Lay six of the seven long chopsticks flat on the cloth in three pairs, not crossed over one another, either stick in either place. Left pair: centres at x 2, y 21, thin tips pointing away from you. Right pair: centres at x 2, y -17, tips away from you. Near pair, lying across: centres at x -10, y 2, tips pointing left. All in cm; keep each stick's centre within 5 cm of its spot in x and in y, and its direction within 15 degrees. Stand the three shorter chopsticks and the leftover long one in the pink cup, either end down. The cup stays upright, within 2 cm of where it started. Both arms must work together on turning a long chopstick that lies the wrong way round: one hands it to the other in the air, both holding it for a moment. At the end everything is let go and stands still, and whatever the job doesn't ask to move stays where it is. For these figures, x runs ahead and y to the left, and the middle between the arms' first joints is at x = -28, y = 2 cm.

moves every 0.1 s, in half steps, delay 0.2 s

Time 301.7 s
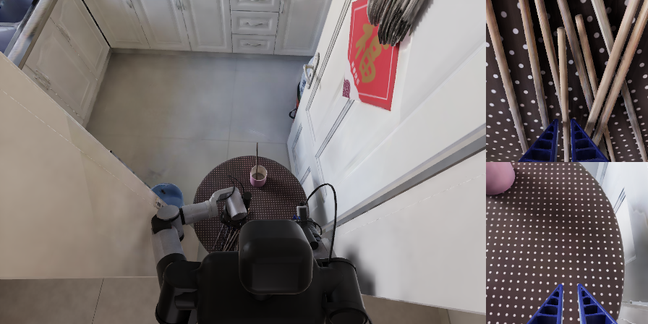C567 R558803314494574567600500509016e586751209 L482826302494599484593500464005e431738292

hold
hold
L502494498
L502488498
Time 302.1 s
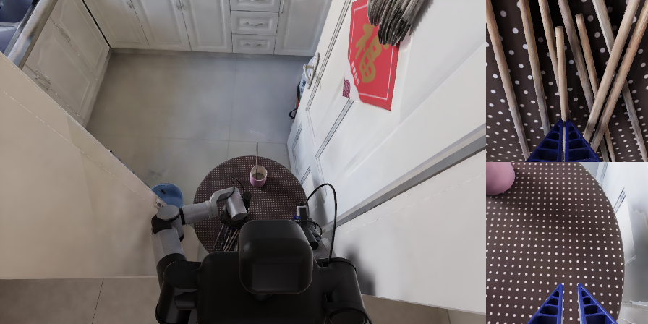C567 R558803314494574567600500509016e586751209 L482826302494599484593500464005e431738292

L500474500
L499462504
L501454506
L501450504
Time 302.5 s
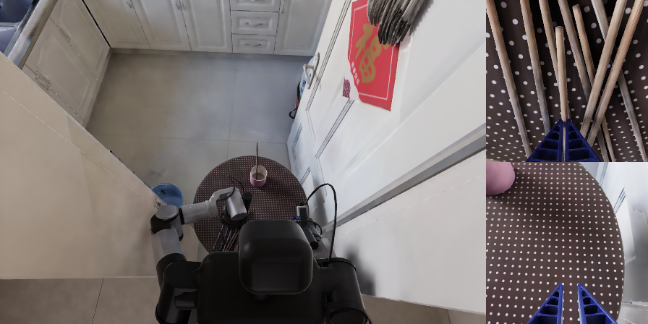C567 R558803314494574567600500509016e586751209 L482822301493598484593500464005e430737293

L501470504e495476515
L501490504e498484511
hold
hold
